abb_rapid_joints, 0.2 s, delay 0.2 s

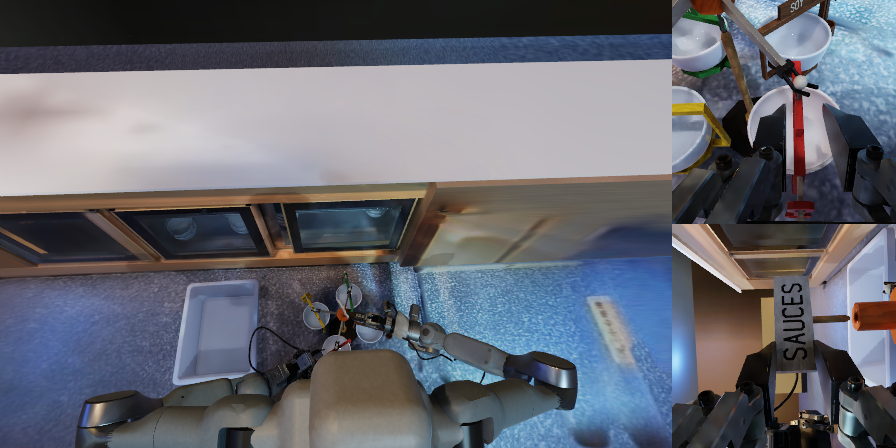R joints -37 25 -50 103 121 -14 -41, 317 -26 366, 30 95 -2, 2 -2 -100, 25. L joints 50 -10 56 -128 -30 -6 -12, 203 70 279, 41 -72 -56, -87 -49 0, 23. Camera 37 43 1508, 50 -3 -87, -5 -100 1
T_ROB_R: MoveAbsJ [-36.9,25.1,-50.4,103.5,120.7,-14.1,-40.7], vmax, fine, tool0;
T_ROB_R: g_MoveTo 24.5;
T_ROB_L: MoveAbsJ [49.9,-10.3,55.6,-128.1,-29.5,-5.8,-11.9], vmax, fine, tool0;
T_ROB_L: g_MoveTo 22.6;

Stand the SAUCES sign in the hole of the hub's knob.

T_ROB_R: MoveAbsJ [-37.0,25.4,-50.4,102.8,120.5,-14.2,-41.2], vmax, fine, tool0;
T_ROB_R: g_MoveTo 0.0;
T_ROB_L: g_MoveTo 23.5;
